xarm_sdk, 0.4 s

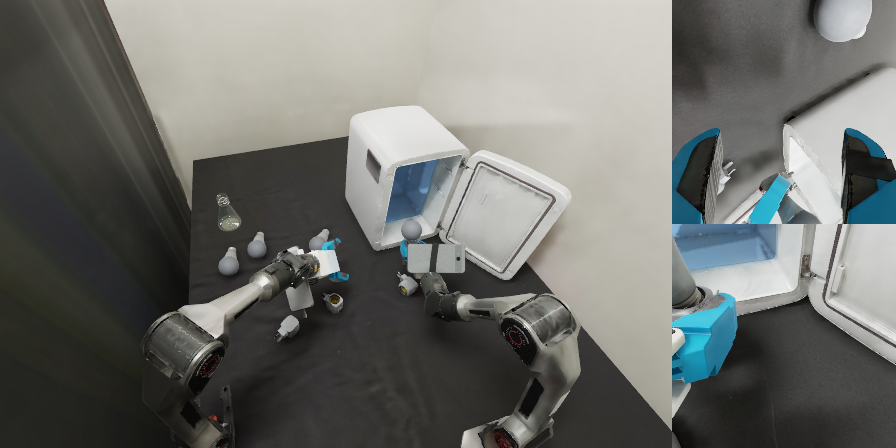R 524 -199 78, 94 -5 -34, -5 -100 0, 35. L 436 35 118, 61 -33 -72, 79 24 56, 85. Camera -130 76 869, 68 -3 -73, -2 -100 3
right.set_servo_cartesian([524.3, -198.6, 78.0, 179.8, -70.2, -2.6])
right.set_gripper_position(225)
left.set_servo_cartesian([436.1, 34.9, 118.5, 142.1, 23.9, 89.5])
left.set_gripper_position(544)

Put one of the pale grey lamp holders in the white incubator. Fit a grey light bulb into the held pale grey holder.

right.set_servo_cartesian([524.6, -193.0, 81.5, 180.8, -70.4, -3.1])
right.set_gripper_position(0)
left.set_servo_cartesian([453.0, 61.3, 108.2, 123.8, -10.0, 57.3])
left.set_gripper_position(552)
